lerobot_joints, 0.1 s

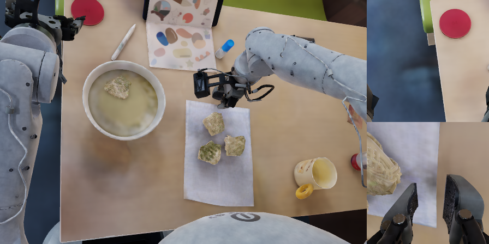R joints -166 75 115 -62 2 -46 31, 436 -235 25, -21 2 -98, 97 -12 -21, 27. L joints 69 -77 -84 -106 73 1 -60, 561 237 216, 82 -13 -56, -15 -99 0, 120. Camera 158 205 836, 24 -35 -90, -9 -94 34
{"right_j1.pos": -166.2, "right_j2.pos": 75.1, "right_j3.pos": 115.1, "right_j4.pos": -61.7, "right_j5.pos": 1.9, "right_j6.pos": -46.1, "right_j7.pos": 31.1, "right_grip.pos": 22, "left_j1.pos": 69.0, "left_j2.pos": -76.5, "left_j3.pos": -84.1, "left_j4.pos": -105.8, "left_j5.pos": 72.9, "left_j6.pos": 1.1, "left_j7.pos": -60.4, "left_grip.pos": 100}

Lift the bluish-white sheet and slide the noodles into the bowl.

{"right_j1.pos": -166.9, "right_j2.pos": 75.2, "right_j3.pos": 115.0, "right_j4.pos": -61.2, "right_j5.pos": 1.4, "right_j6.pos": -45.9, "right_j7.pos": 30.7, "right_grip.pos": 24, "left_j1.pos": 69.0, "left_j2.pos": -76.5, "left_j3.pos": -84.1, "left_j4.pos": -105.8, "left_j5.pos": 72.9, "left_j6.pos": 1.1, "left_j7.pos": -60.4, "left_grip.pos": 100}
